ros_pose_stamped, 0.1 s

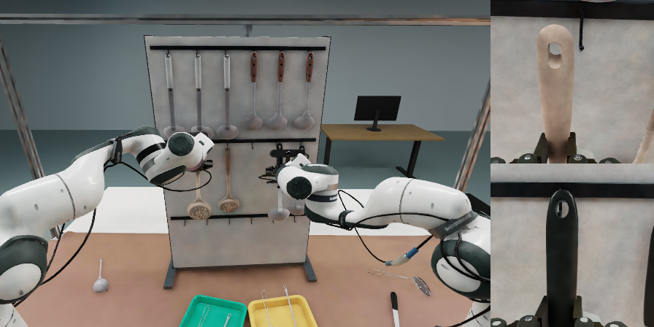R 641 -129 609, 97 5 -23, 5 -100 0, 24. L 599 203 620, 82 6 -57, 8 -100 2, 20. Camera -394 -2 1057, 92 1 -38, 2 -100 0
right_pose: {position: {x: 0.6414, y: -0.1295, z: 0.6085}, orientation: {x: -0.784, y: -0.021, z: -0.620, w: 0.014}}
right_gripper: {position: 0.0242}
left_pose: {position: {x: 0.5993, y: 0.2029, z: 0.6200}, orientation: {x: -0.884, y: -0.040, z: -0.466, w: 0.011}}
left_gripper: {position: 0.0202}

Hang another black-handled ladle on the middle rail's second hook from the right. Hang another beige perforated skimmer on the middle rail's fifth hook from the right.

right_pose: {position: {x: 0.6470, y: -0.1238, z: 0.6061}, orientation: {x: -0.785, y: -0.026, z: -0.619, w: 0.021}}
right_gripper: {position: 0.0003}
left_pose: {position: {x: 0.5992, y: 0.2026, z: 0.6199}, orientation: {x: -0.884, y: -0.040, z: -0.466, w: 0.011}}
left_gripper: {position: 0.0000}
